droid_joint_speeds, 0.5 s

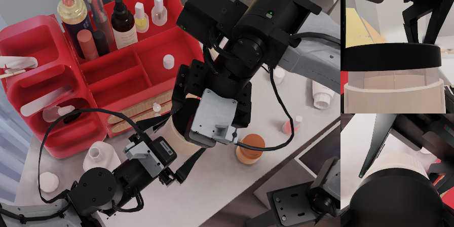R joints 41 86 87 -82 -23 -110, 166 -73 214, -15 39 -91, 48 83 28, 79. L joints -69 92 18 77 -5 5, 156 -53 174, 44 -90 6, -89 -44 -9, 79. Camera -39 24 829, 34 -8 -94, -23 -97 0

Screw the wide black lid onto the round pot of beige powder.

[0.00, 0.00, -0.03, 0.03, -0.01, 0.00, 0.62, 0.01, 0.00, 0.00, 0.00, 0.01, 0.00, 0.61]
